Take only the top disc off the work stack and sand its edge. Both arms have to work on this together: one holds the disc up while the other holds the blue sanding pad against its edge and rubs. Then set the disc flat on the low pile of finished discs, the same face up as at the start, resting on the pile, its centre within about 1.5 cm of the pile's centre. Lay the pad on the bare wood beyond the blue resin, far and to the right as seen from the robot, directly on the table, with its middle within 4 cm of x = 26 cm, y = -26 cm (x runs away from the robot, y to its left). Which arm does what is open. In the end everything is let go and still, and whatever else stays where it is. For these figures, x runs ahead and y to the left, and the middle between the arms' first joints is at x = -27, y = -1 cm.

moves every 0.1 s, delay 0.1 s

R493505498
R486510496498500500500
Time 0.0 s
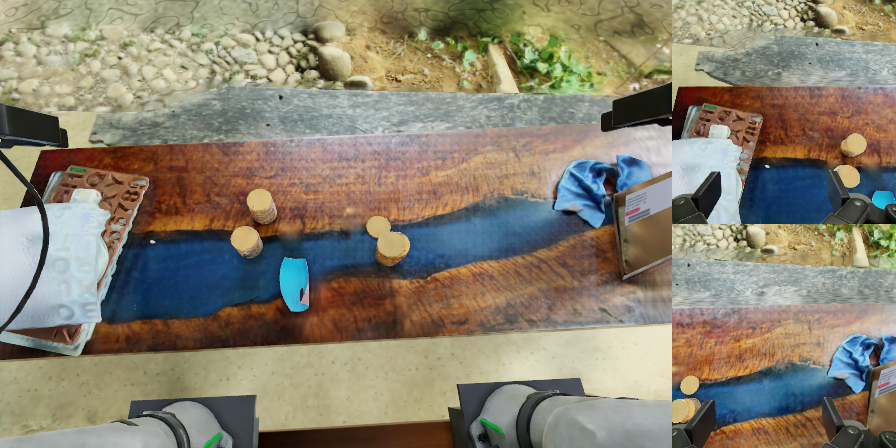C566 R593587318495588547600502506089e584543168 L414585310496587550600501506089e440544160

R467522492496500500500
R449532488494501500500
R434540484492501501500
R427545481491502501500
R426546479491502501500
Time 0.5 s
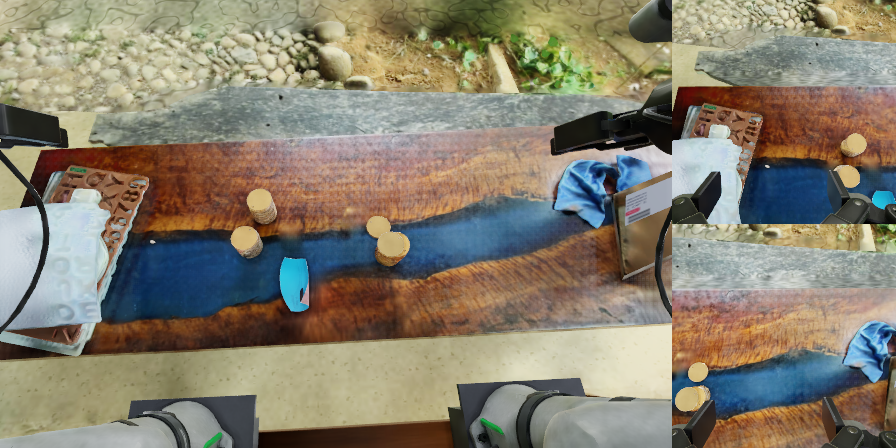C566 R580597315497592540600501507089e585543169 L414585310496587550600501506089e440544160

R427547479491502501500
R428547481491502501500
R427547483491502501500
R427548485491502501500
R426549485490502502500
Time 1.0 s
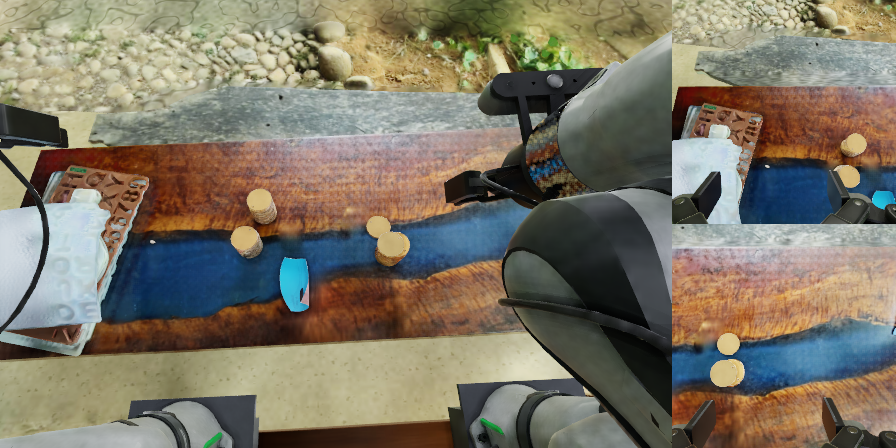C566 R554615307499595530600499506089e588540172 L414585310496587550600501506089e440544160

R425550485489502502500
R424550485488502502500
R421548485488502502500
R419548485488502502500
R417548485487502502500
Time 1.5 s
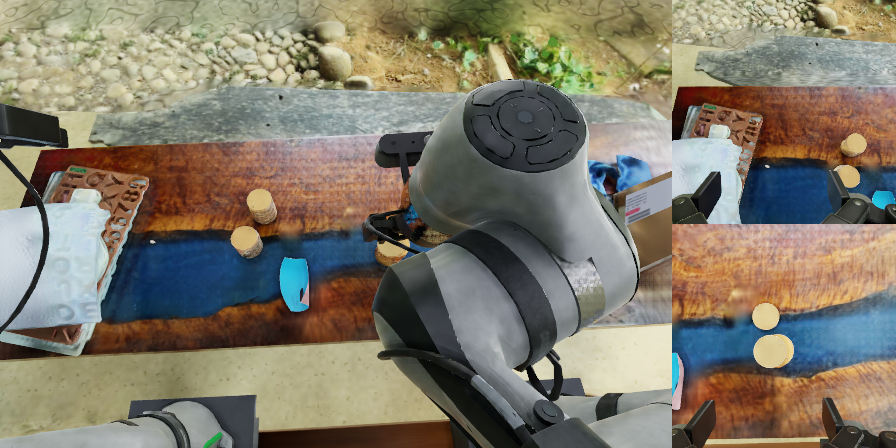C566 R529633299501598519600498506089e584527189 L414585310496587550600501506089e440544160

R417549484487503502500
R419549485487503503500
R422548488487503502500
R434547493489503501500
R442546496491503501500
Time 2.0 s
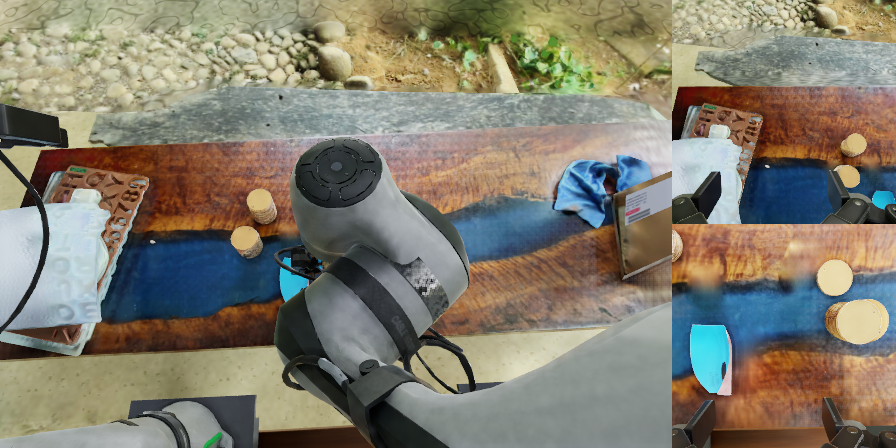C566 R503651291501600507600498506089e572518218 L414585310496587550600501506089e440544160

R456544499493503502500
R467542501494502503500
R477533501496502503500
R485524503498502502500
R490512504
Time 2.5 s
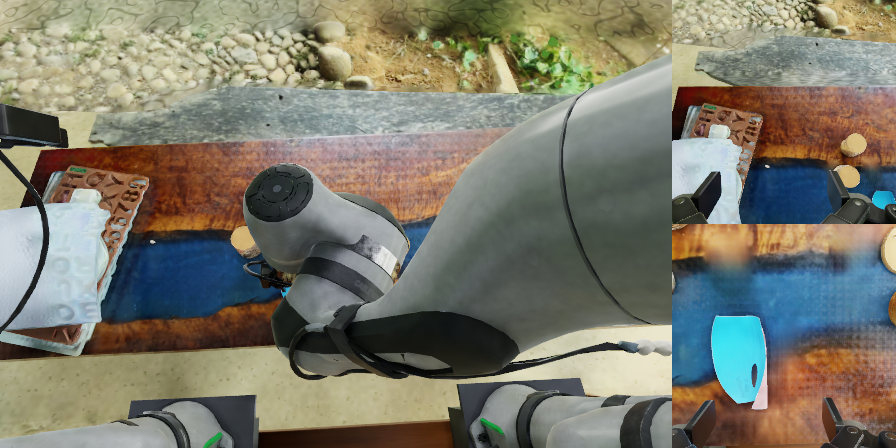C566 R490667289501600499600500505089e567520249 L414585310496587550600501506089e440544160

R493503504
R494497504
R496496504
R497496504
R498496504
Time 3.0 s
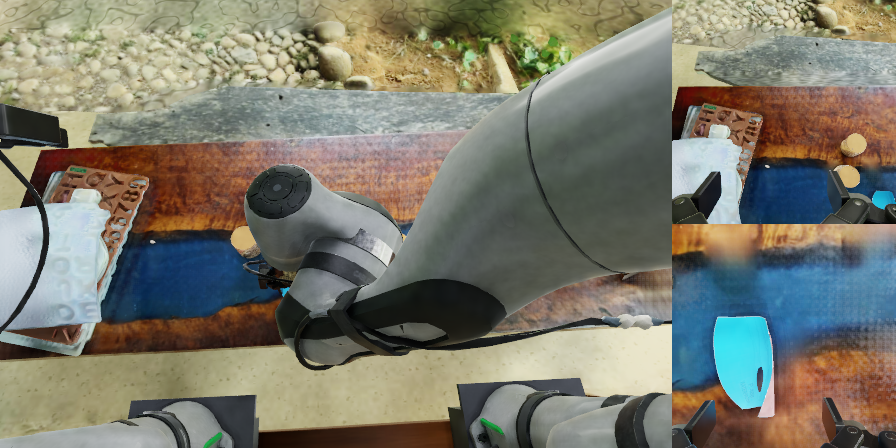C566 R488670289500600497600501504089e566522256 L414585310496587550600501506089e440544160

R499497504
R500497503
R501498502
R502498501
R502498501
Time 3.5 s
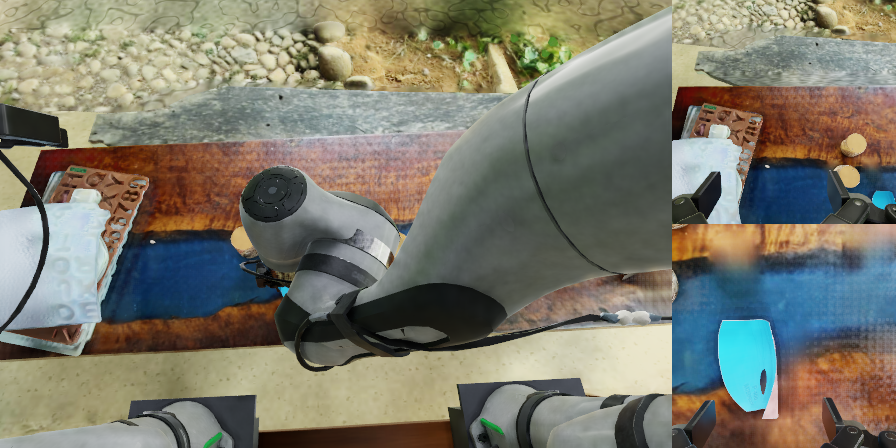C566 R488669289500600499600500503089e566522255 L414585310496587550600501506089e440544160

R502498501
R502499501
R502499500
R502500499
R502501499
R502501498
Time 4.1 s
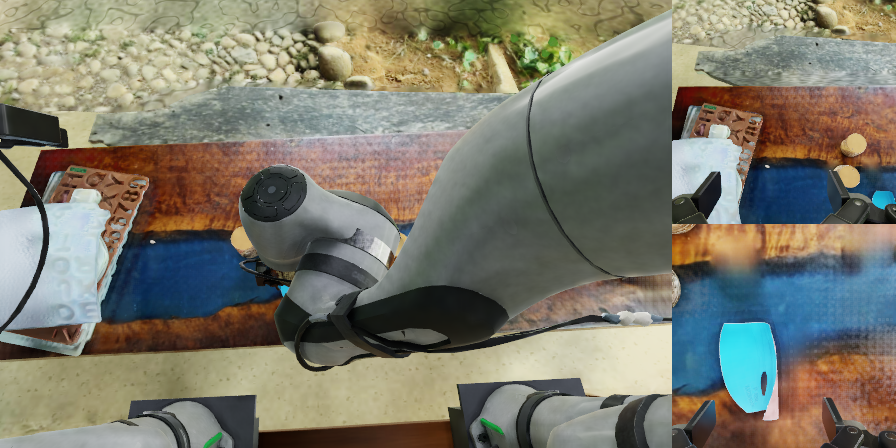C566 R488669290500600500600500503089e566522255 L414585310496587550600501506089e440544160

R502501499
R502501499
R502501499
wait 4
R500501501500500500493
R500502503500500500493
R500505506500499500473
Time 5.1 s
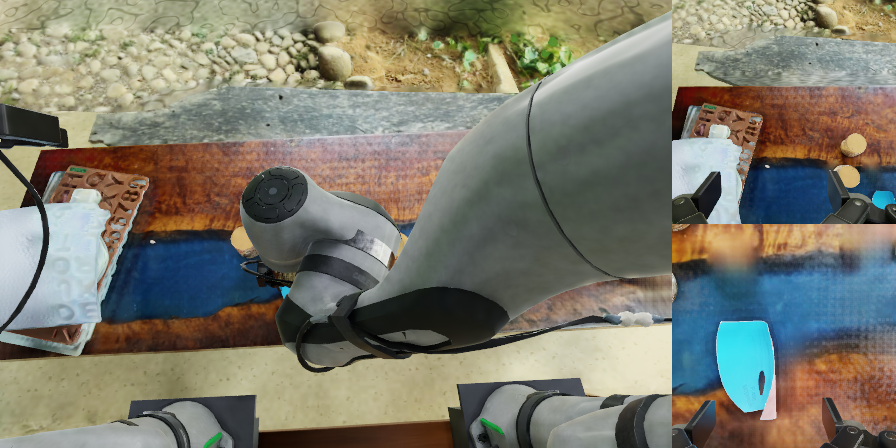C566 R488669290500600500600500503086e566522255 L414585310496587550600501506089e440544160

R500508508500498500480
R498512508499498501465
R496516507498499501482
R493520504497499502478
R490524501496499502493
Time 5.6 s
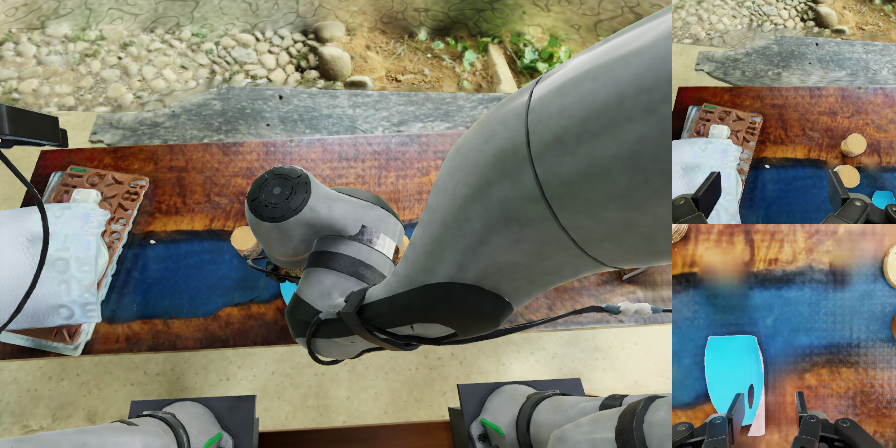C566 R491670293502600503600498505047e566523256 L414585310496587550600501506089e440544160

R488526499496500503489
R487526498496500503495
R487523498496500503494
R488519498496500503500
R488514499496500502500
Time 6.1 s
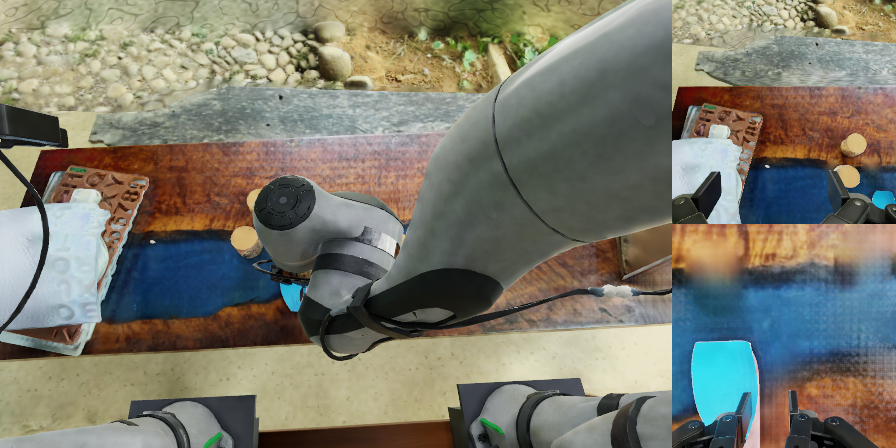C566 R491676294502600503600498505034e564525261 L414585310496587550600501506089e440544160

R488511499497500502500
R489509499497500502466
R489508499497500502466
R490508499497500502468
R490508499497500502485
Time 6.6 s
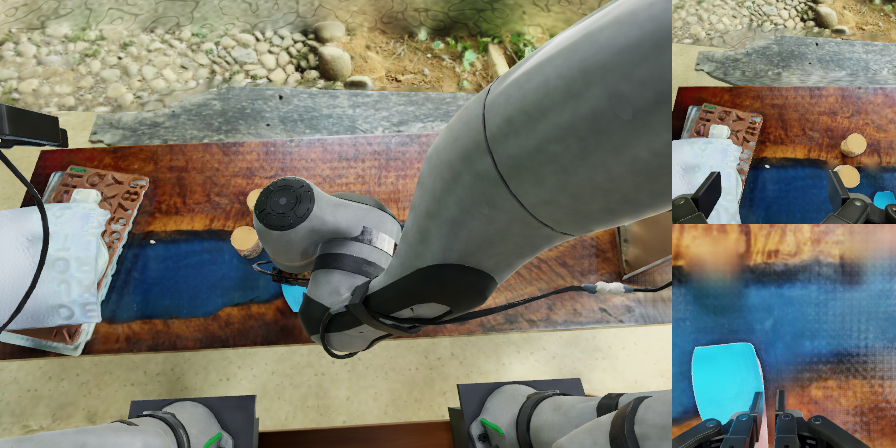C566 R491677294501600502600498505009e563526263 L414585310496587550600501506089e440544160

R491508499497500502500
R493507499
R495506498
R497505498
R497505498
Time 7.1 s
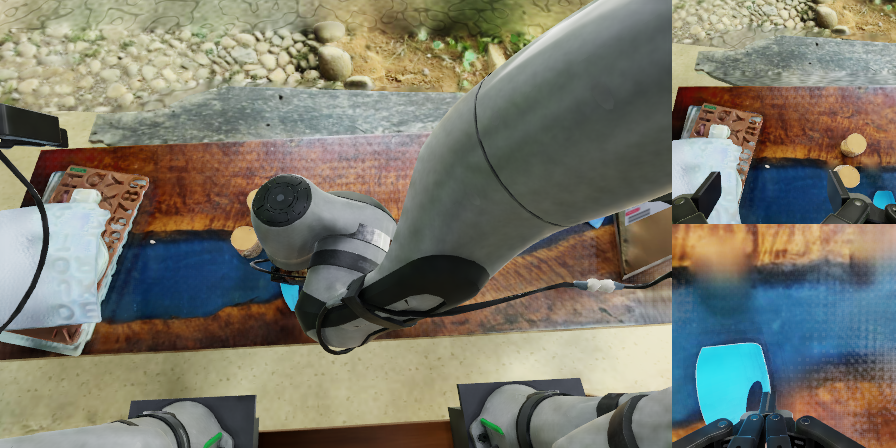C566 R489678294501600501600499505001e563527265 L414585310496587550600501506089e440544160

R497505498
R497505498
R498500498
R498496499
R500484502 L505503500499502500500
R503472504 L509505500499504501500
R513458511 L529517499497511503493
R524447519 L547526499495518505493
R538443525501499499499 L567536499493525506487
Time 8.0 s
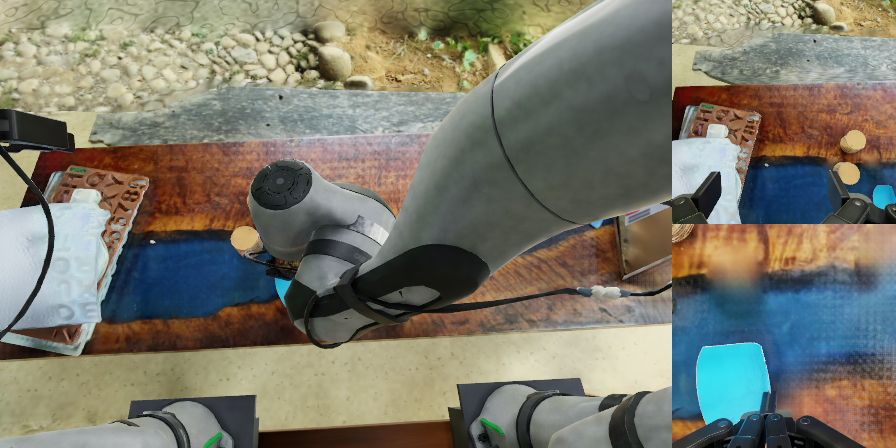C566 R487673296498600498600503504001e565525262 L417587310497587548600502502086e438544161

R547444526503499500499 L578542499492529506494
R560455524503499504499 L583544499492531506488
R572466520504499507499 L583546500492532506494
R582475518504499509499 L582546501491532506487
R587480518504499511499 L581547501491532506493
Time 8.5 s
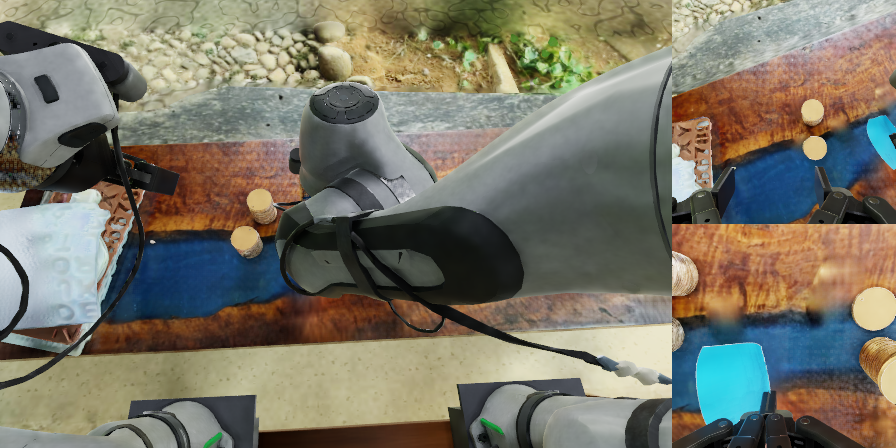C566 R500657307489599497599511504001e570518242 L444603309504592539594510467071e428541165

R585481518504499513499 L581547502490532507487
R579481515503499515499 L582547502490532507493
R573480513502499517499 L583547502489532507487
R569479512502499518499 L584545503489532507493
R566479512502499519499 L585544504489532507488
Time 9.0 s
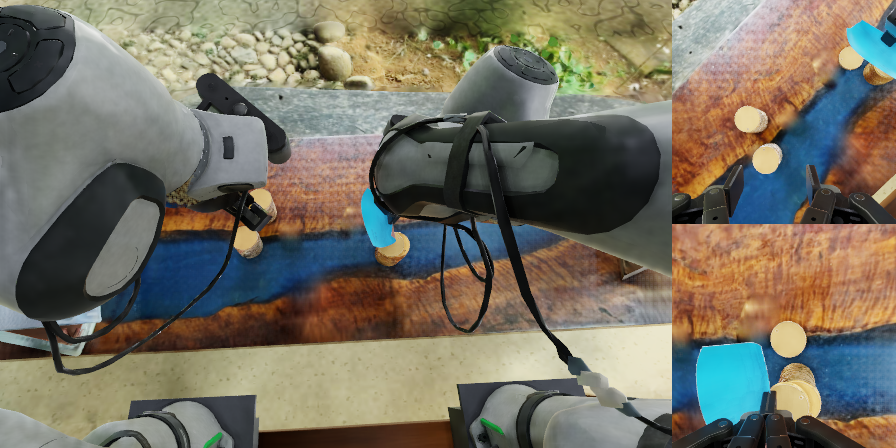C566 R531651318474596499596526505001e575516229 L472621309508596527572513432054e423527184

R565479513502499519499 L586544505488531507494
R564478514503499520499 L587546505488531507488
R562477517503499521499 L588546505488531507493
R557476521503500521499 L588547505488531507487
R554477524503500521499 L588548505489531507493
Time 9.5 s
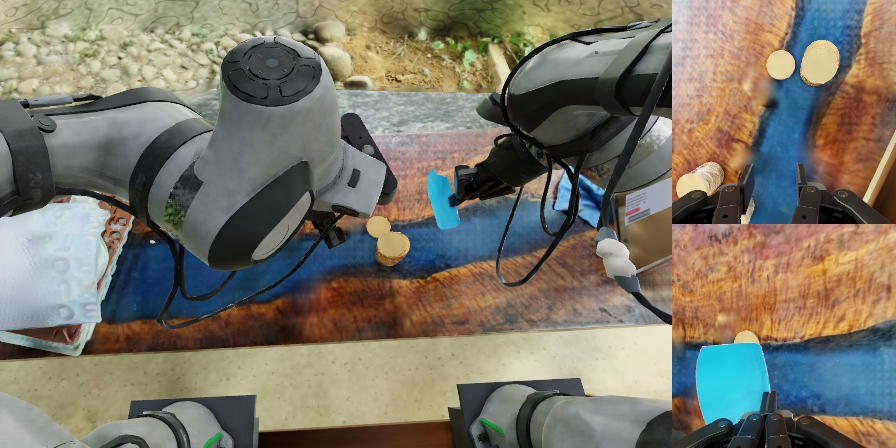C566 R559646324455589499589545505001e582516230 L500637308506599512540509409039e434517214

R540483522503499517499 L579546506491527506490
R528489519503498514499 L569544507492523506500
R511494514502498510499 L550539508495516504500
R499495509502498507499 L536533509497510503500
R494494506503498505499 L522523508499506501500
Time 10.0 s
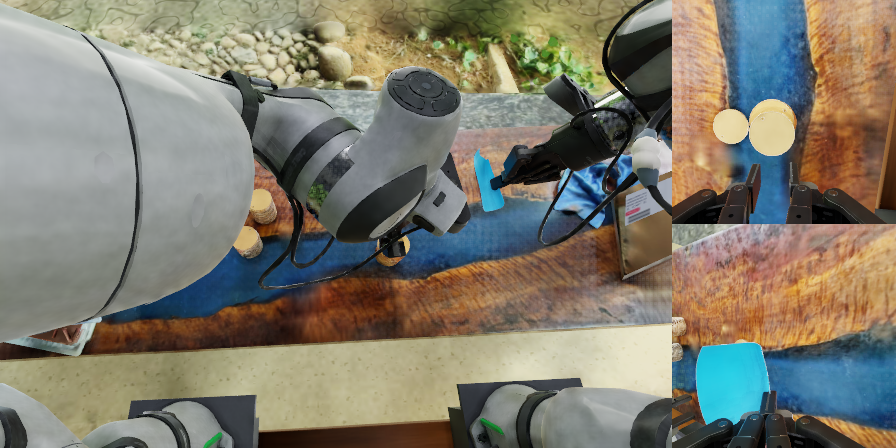C566 R575642330443582500582557504001e587516236 L525654309501600500512500401028e452520240

R492493504503498505499 L515514507500504500500
R492492503504498505499 L510506505
R492492503504498505499 L507500504
R493492503503499504499 L506498504
R496494502502500503499 L505498504
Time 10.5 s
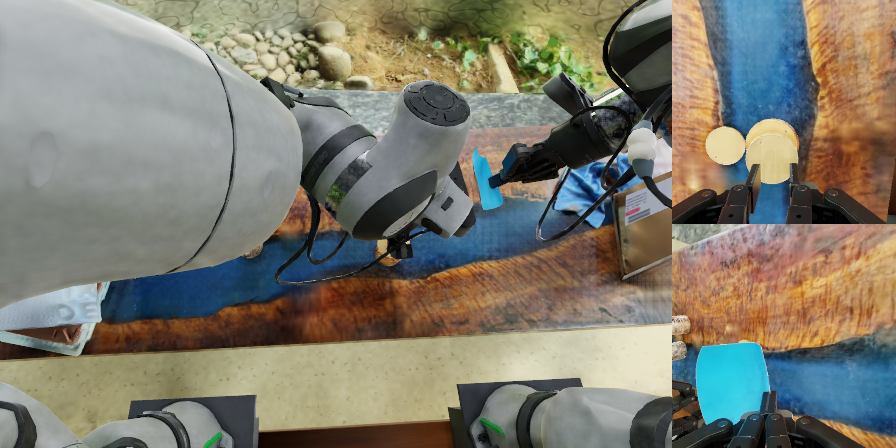C566 R574642331441581499581559506001e587516238 L528659310501600498510498401028e456522246

R498496501 L505498503
R500498500 L505498503
L505499502
L504500502
L502501501
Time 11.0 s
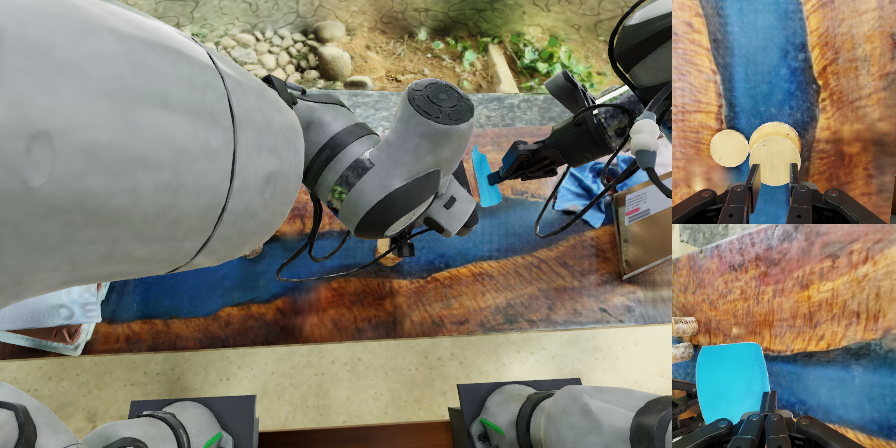C566 R573641332439580500579560507001e587516238 L529658310501600500508500400028e456522246

hold
hold
hold
hold
hold
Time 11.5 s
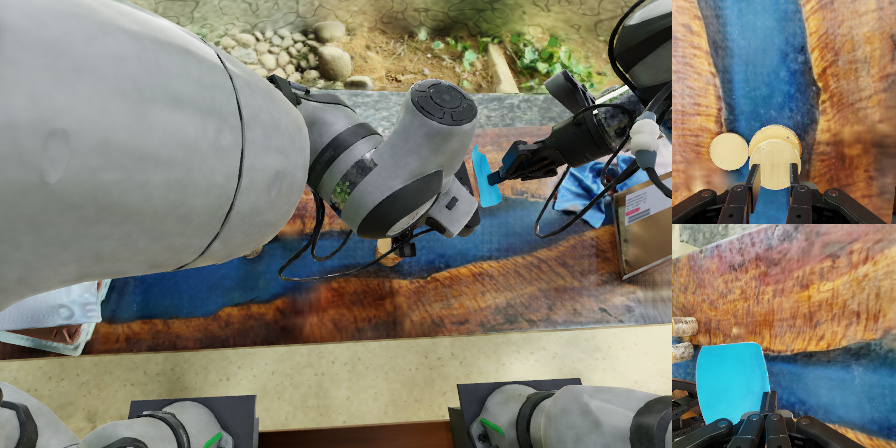C566 R573641332439580500579560507001e587516238 L530659311501600499508499400028e457523247

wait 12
L499501499
L499504499
L499509500
L499514500
L499516499
L500516500
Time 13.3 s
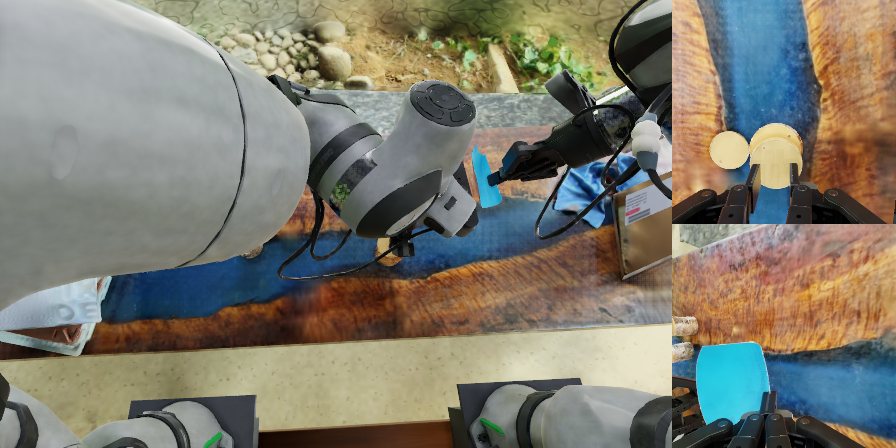C566 R573641331439580500579560507000e587516238 L529660311500600499507499400028e457523247

L502514500
L502512500
L502510500
L502509501
L502508501
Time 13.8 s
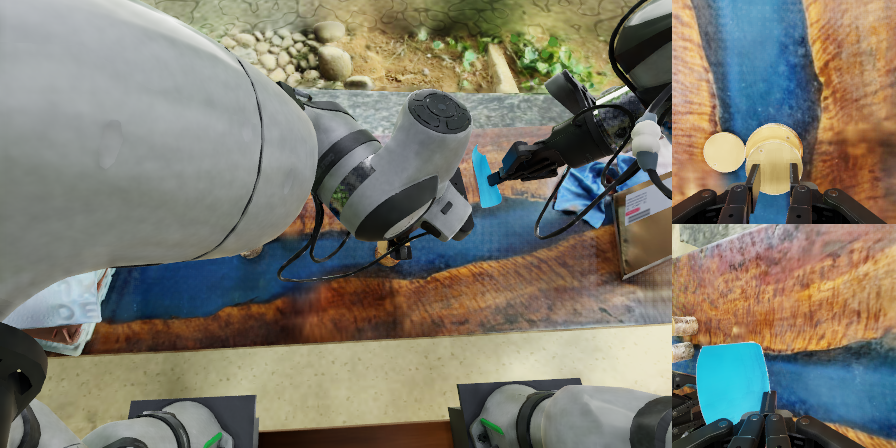C566 R573641331439580500579560507000e587516238 L529663311500600498507498400028e458524249

L502507500
L503506500
L503506500
L503505500
L503505500
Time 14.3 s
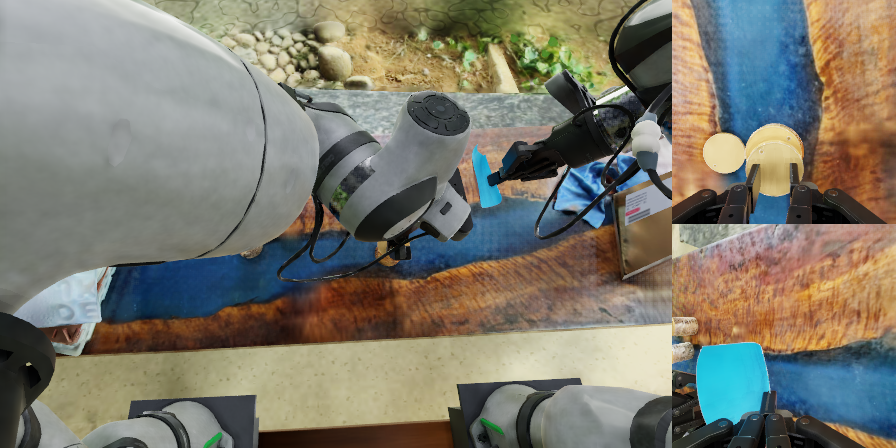C566 R573641331439580500579560506000e587516238 L529664311500600499507499400028e459524249

L502505499
L500504499
L499503498
L499503498
L499503498
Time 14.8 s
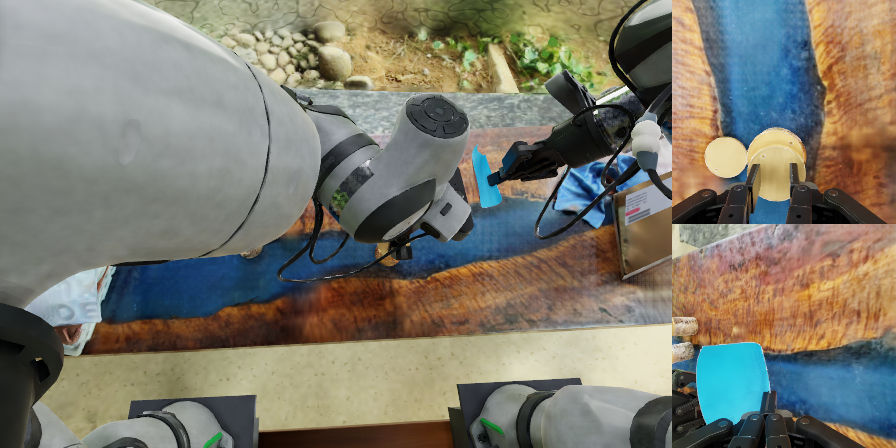C566 R573641331439580500579560506000e587516238 L530664311501600499507499400028e459524250

L499499498
L499495498
L499494498500499501512
L500494498500499501512
L500495498500499501538
L499497499500499501527
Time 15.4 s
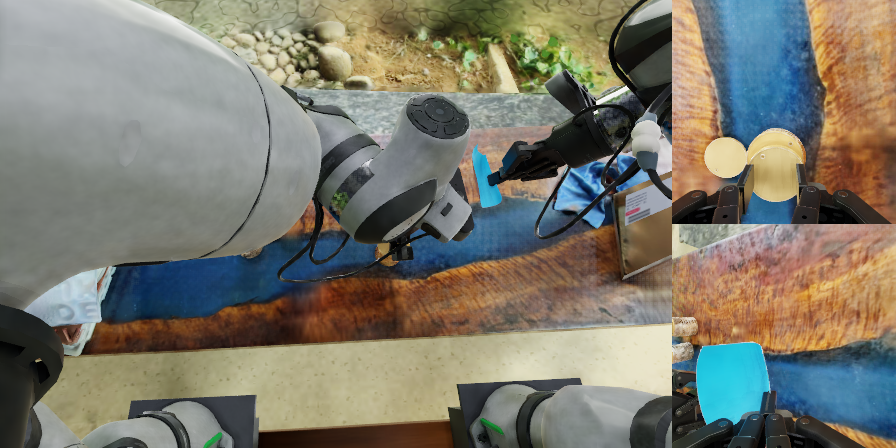C566 R573641331440580500580560506000e587516238 L530664311501600500507499400040e459524250

L498499499500499501526
L498501500500499500513
L498502500
L498503500
L499502500
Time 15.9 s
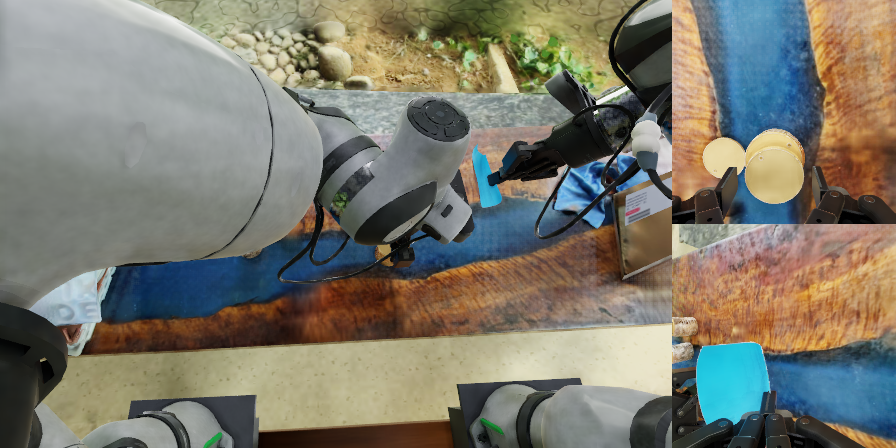C566 R573641331440580500580560506000e587516238 L530665311501600500507500400067e459525250

L499501500
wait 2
L499498500
L499498500
L499498500
L499498500
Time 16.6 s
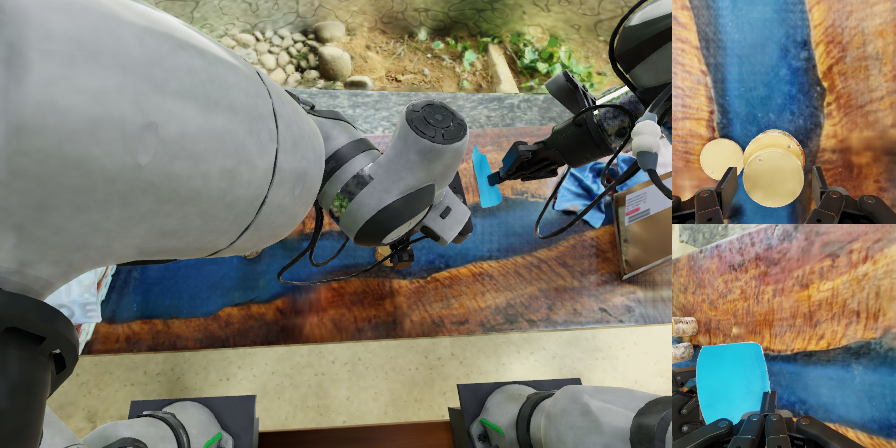C566 R573641331440580500580560506000e587516238 L530666311501600499508499400067e460525251

L499498500
L499498500
L499498500
L499498500
L499498500
L499498500
L499498500
L499498500
L499498500
L499498500
L499498500
L499498500
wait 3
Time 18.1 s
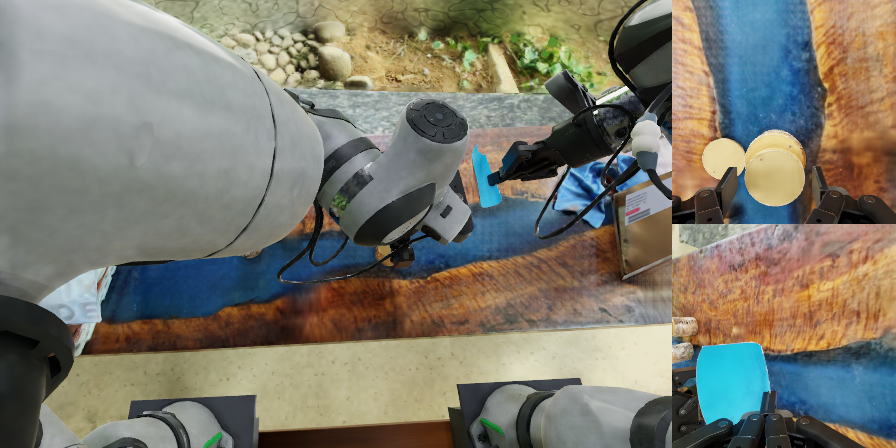C566 R573641331440580500580560506000e587516238 L530665311501600500508500400067e459525250

L498500499
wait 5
L500500500500500501474
L500500500500500501474
L500500500500500501474
L500500500500500500490
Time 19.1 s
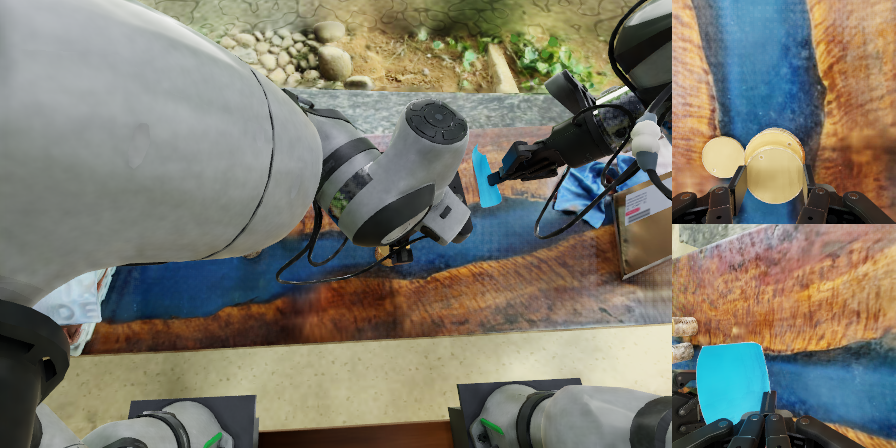C566 R573641331440580500580560506000e587516238 L529665311501600500508500400051e459525250

L501501500500500500490
L501501500500500500490
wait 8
L501499500
L501498500
L501493500
L501489500
L499480502500500497490
L498473504500500495490
R494499499 L491469511500500485490
R488499499 L484469516500501477490
R472498496499500499500 L476475521501502471490
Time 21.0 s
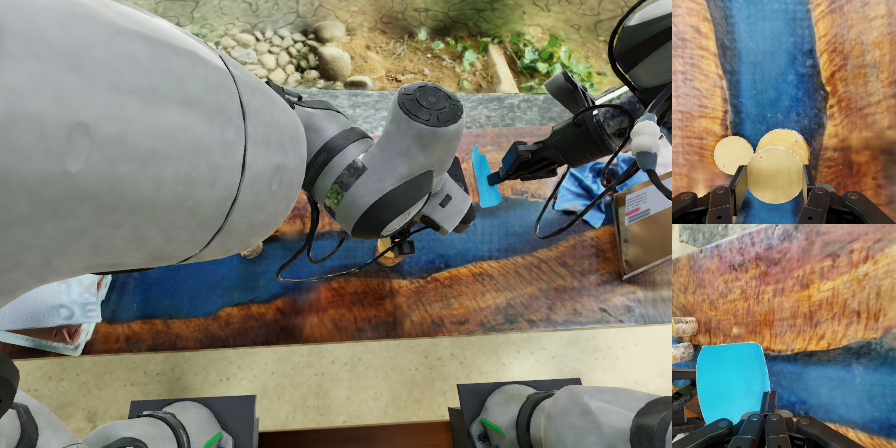C566 R573641331440580500580560506000e587516238 L530659313508600500509499400050e456523247

R475498497 L472483519503501475490
R464497495500500498500 L473487518504501476490
R473497495 L481489514504501480490
R463496493501501499500 L483488516505501477490
R472496494 L487489514505501482490
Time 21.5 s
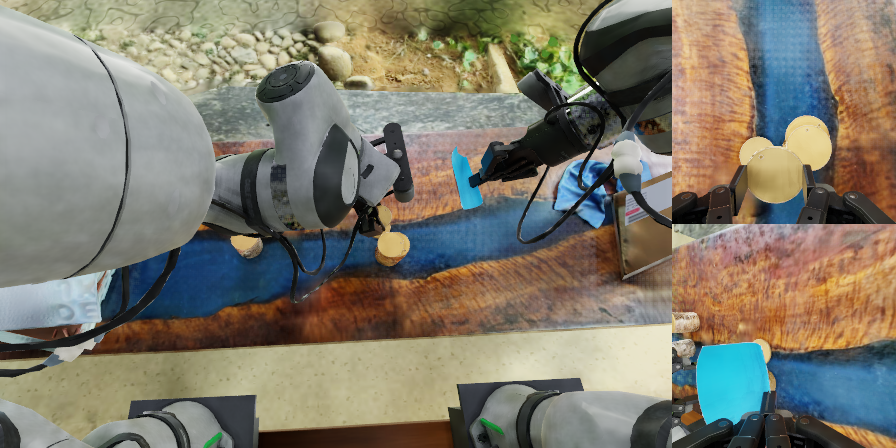C566 R564641330442581497581558507000e585516236 L522654320540592500509497400050e449520242

R462496493501502499500 L483488519505500477490
R453495492500502499500 L484488517504500479490
R443495491500501499500 L485487516503501481490
R441496490500501498500 L489489512503500488490
R444498490 L495491507502500492490
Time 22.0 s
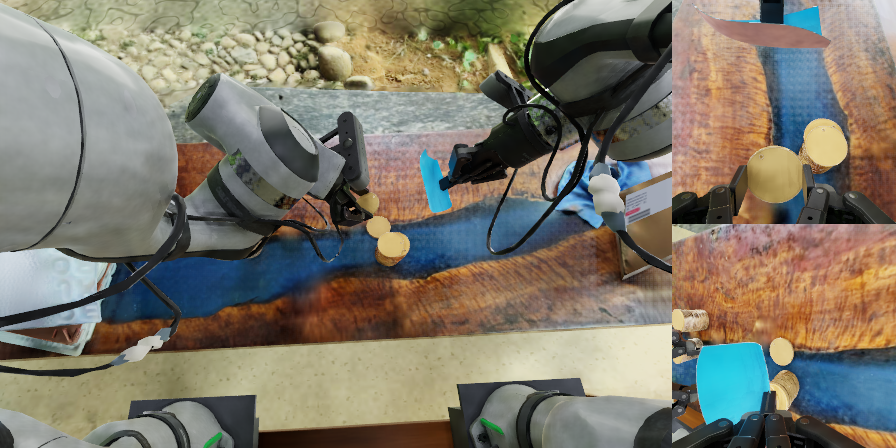C566 R548640328444583496583556506000e582516233 L517652326560580503508498400050e447519243

R456502492 L500492504502500495490
R467506494500501500500 L502493502502500496490
R478509496 L501493503503500497490
R482511498 L501493504503500497490
R486511499500502502500 L500494503503500498490
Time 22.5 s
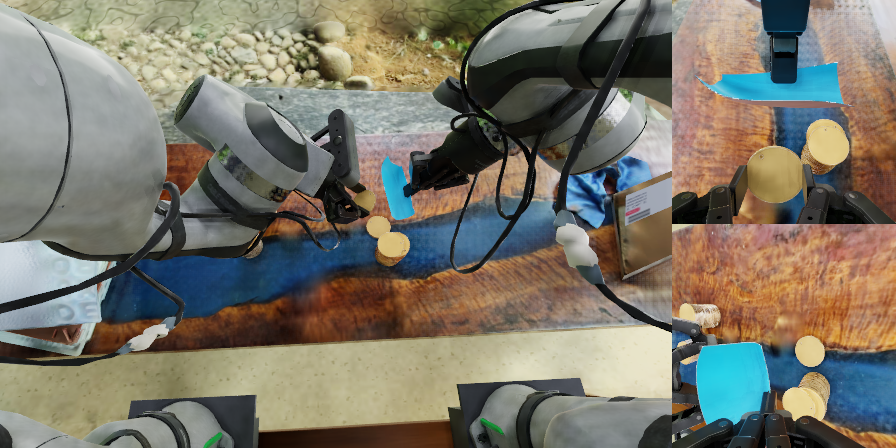C566 R534640325447585495584553507000e580516231 L516651327563577503508498400050e446519243

R487512500 L499496502
R490510500 L498498501
R492508501 L498500500
R494506501 L498502499
R494505501 L499502498
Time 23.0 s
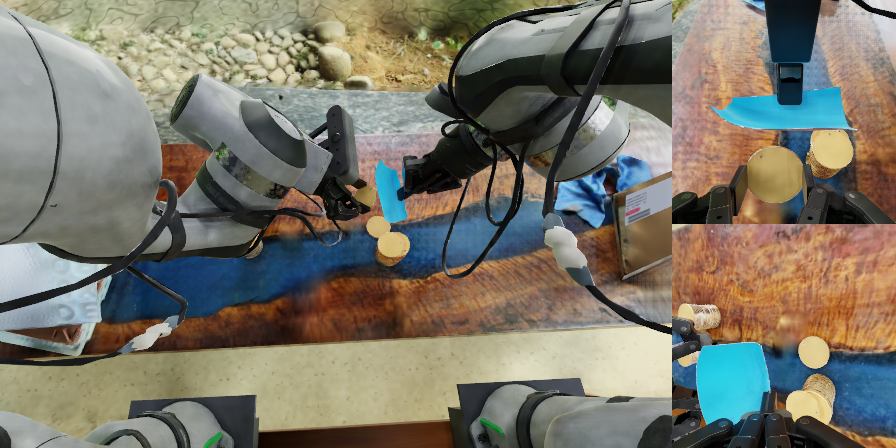C566 R532642325447585496584553506000e580516232 L517649328564576505508500400050e446519243

R494504501 L499502498
R494504501 L499501498
R496504501
R498504501
R500503501
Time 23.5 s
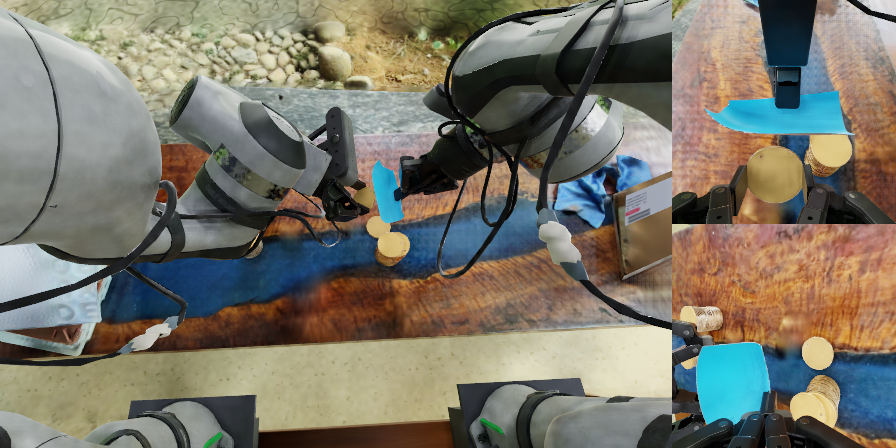C566 R530643325446584496584554505000e580516232 L516650327564576505508500400050e446519243

hold
hold
R502498501
R502498501
R501498501
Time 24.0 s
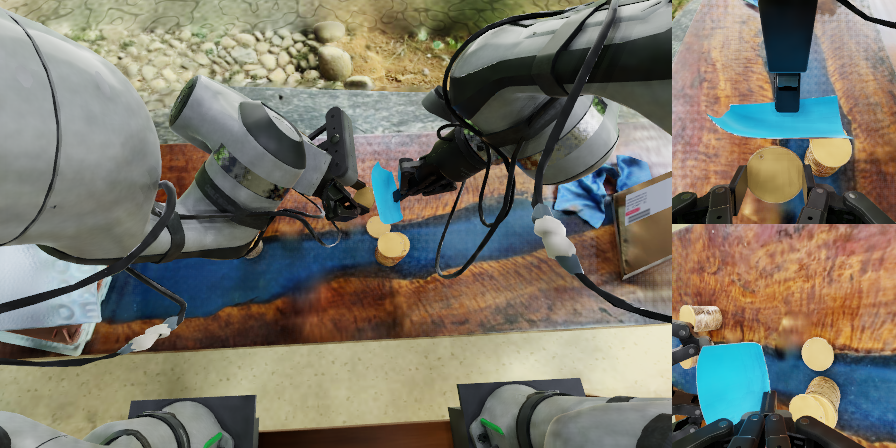C566 R530644325445584496584555506000e580516233 L516650327564576505508500400050e446519242

hold
hold
R499498500
R499498500
R499498500
R500498500
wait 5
R497502494
R496505488
R494507486
R494509485
